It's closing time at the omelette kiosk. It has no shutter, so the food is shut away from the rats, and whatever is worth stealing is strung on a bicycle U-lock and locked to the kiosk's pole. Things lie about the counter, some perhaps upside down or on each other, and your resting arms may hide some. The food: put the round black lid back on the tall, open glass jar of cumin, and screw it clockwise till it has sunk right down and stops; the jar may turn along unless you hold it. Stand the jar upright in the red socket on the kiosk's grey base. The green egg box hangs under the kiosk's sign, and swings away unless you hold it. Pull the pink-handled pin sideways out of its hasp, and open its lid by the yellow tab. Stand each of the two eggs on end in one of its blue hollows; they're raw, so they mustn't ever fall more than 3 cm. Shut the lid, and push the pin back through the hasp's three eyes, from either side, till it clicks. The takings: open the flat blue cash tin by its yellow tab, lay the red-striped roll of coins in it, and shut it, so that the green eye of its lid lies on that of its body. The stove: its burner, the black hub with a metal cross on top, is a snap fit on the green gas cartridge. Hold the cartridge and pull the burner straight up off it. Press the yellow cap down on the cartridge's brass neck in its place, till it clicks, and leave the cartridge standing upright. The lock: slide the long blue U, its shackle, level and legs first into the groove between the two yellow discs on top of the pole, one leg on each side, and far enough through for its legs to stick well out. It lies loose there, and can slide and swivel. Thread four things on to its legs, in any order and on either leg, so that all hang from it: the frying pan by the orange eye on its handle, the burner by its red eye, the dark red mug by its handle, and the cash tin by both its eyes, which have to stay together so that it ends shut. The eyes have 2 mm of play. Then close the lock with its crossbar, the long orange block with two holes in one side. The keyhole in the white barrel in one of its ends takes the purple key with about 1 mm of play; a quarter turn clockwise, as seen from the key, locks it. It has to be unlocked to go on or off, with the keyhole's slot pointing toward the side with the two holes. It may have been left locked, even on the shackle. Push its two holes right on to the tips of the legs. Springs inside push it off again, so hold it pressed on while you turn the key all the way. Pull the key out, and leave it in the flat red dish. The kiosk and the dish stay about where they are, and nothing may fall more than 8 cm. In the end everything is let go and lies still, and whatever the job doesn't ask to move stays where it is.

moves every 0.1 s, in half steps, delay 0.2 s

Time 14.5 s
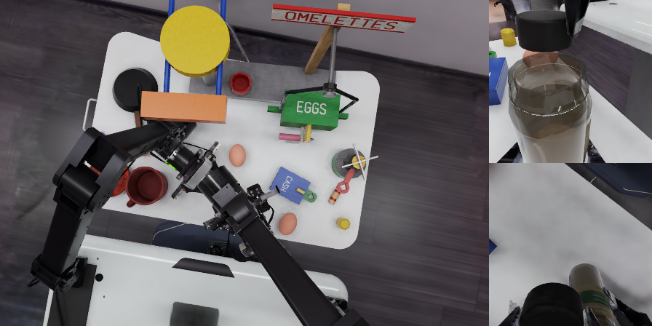C587 R493722238500600500409500459039 L483739245576516438437500423038

R461476525504496504490 L502502496
R459478531507496507490 L501502494
R476486519 L502502496
R489492507
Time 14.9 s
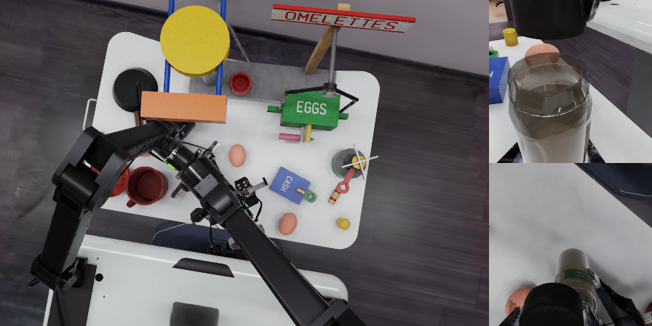C587 R486718243500600501410500456039 L483739245576516438437501423039

R491490505
R489490505
R490490503500498500490
R490492503
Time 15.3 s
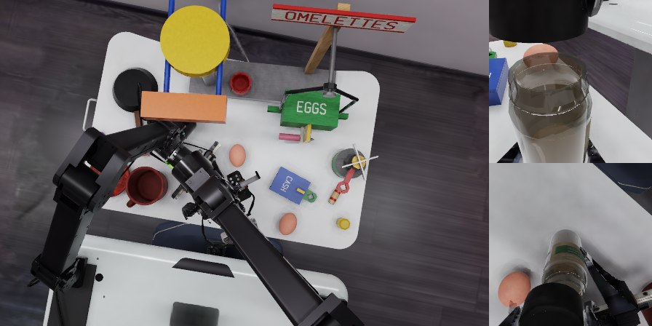C587 R484717244500600500410500455039 L483739244576516438437501423038

R492492503
R496494502
R500496500
hold
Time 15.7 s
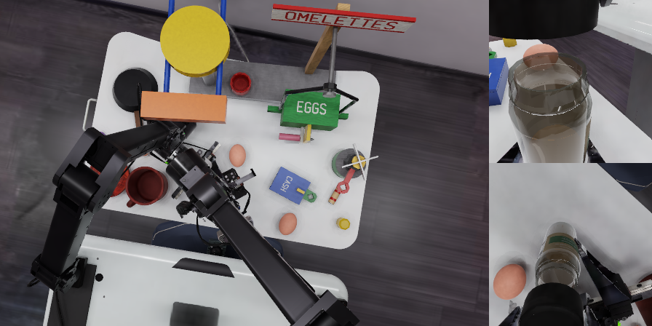C587 R482716245500600500411500455039 L483739244576516438437501423038

hold
R502496498
hold
hold
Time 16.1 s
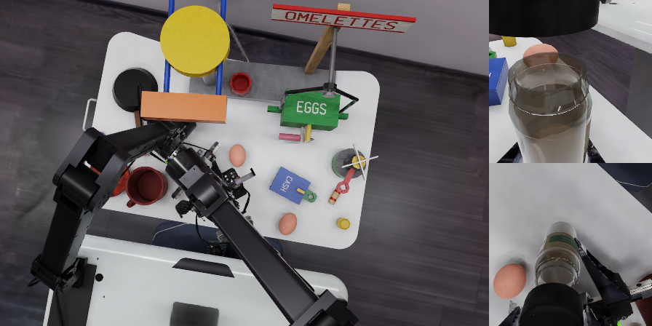C587 R482716245500600500411500455039 L483739244576516438437501423038

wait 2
R500500500
R500502500500498500490
R500508500
R500514500
R500514500
R500514500
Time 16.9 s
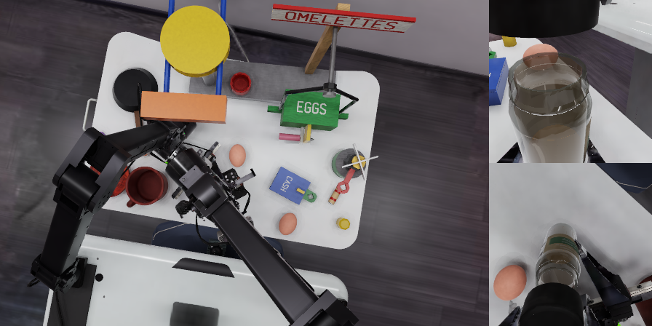C587 R482717245500600500411500455039 L483739244576516438437501423038

R500518500
R498516500
R498518500
R500520500
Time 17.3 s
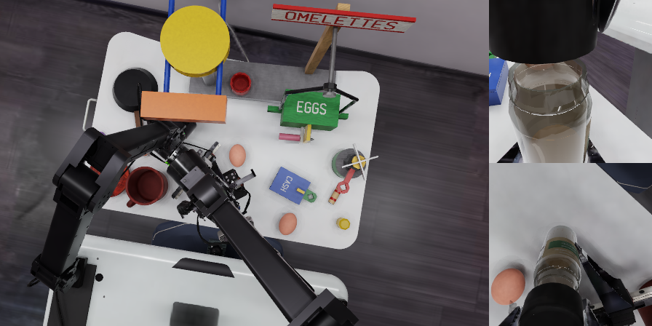C587 R482719245500600500411500455039 L483739244576516438437501423038

R500518500
R500516502
R500518502
R500516500
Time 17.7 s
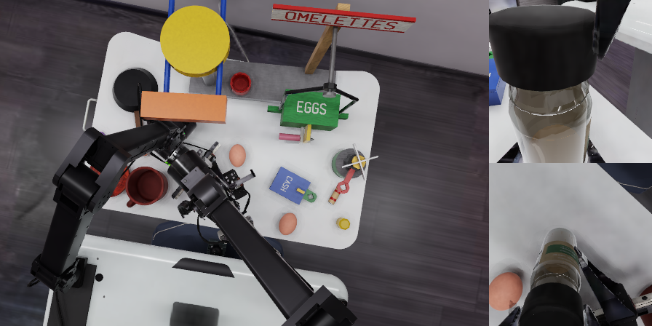C587 R482721245500600500411500454039 L483739244576516438437501423038

R498514502
R498512502
R498512502
R500500500
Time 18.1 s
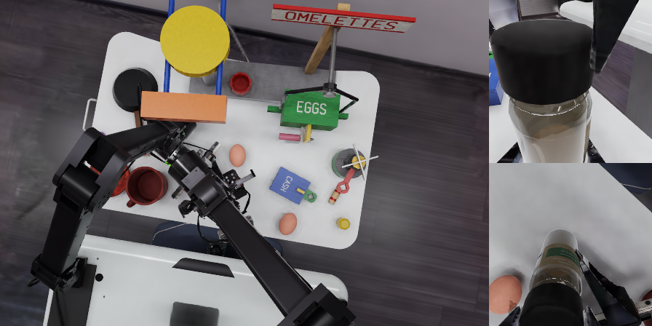C587 R482722245501600500411501454039 L483739244576516438437501423038

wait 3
R500502500500544500490
R500504500500588500490
R500506500500616502490
R500510500500622502490
R500512500498624502490
R500512500498624502490
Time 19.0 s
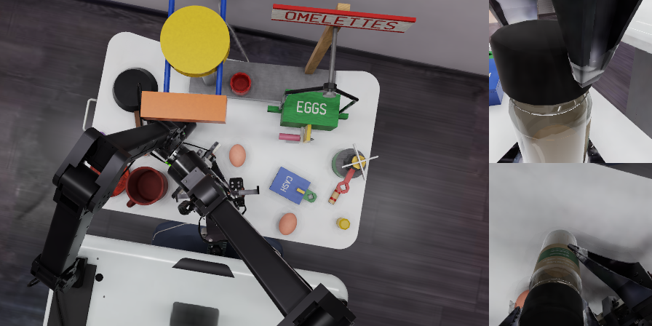C587 R482723245500600501403500524039 L483739244576516438437501423038

R500512500498624502490
R500512500498624502490
R500514500498626500490
R500514500498626500490
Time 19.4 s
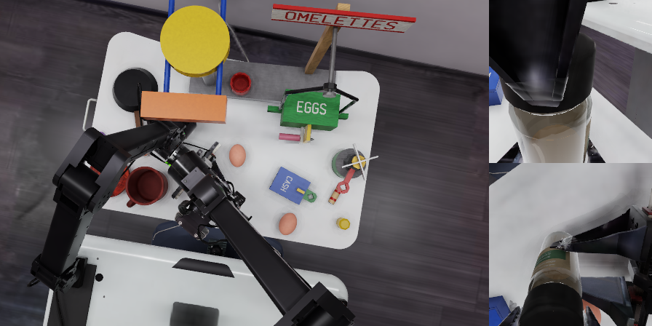C587 R483723245500600501447499585039 L483739244576516438437501423038

R500516500498626500490
R500518500498626502490
R500516502500626502490
R498514502500628502490
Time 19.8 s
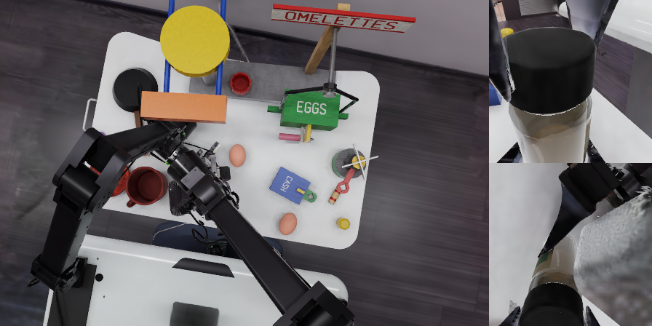C587 R483723245501600501510499599038 L483739244576517437436501423038

R500500500500500500490
R500500500500500500490 L500498504
L500496504
R502502500500514500490 L502496502
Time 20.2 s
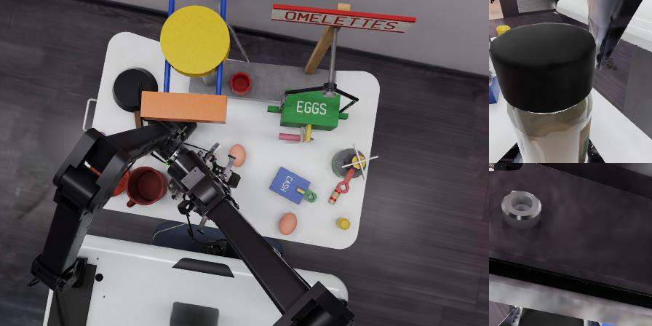C587 R483723244501600501540499592039 L483739244575518437436500423038

R502502500500506500490
hold
hold
R500502500500504500519
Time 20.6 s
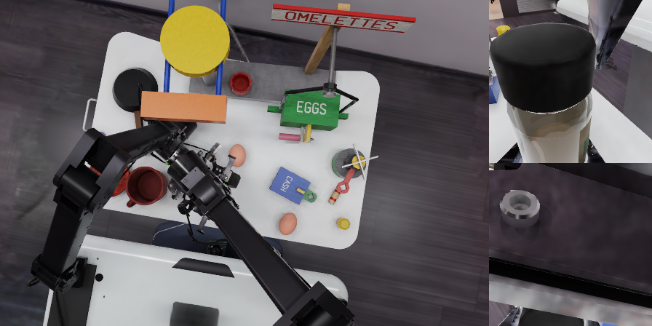C587 R483723244501600501544499590039 L483739244575518437436500423038

R500502500500502500519
R500502500500502500515
hold
hold
hold
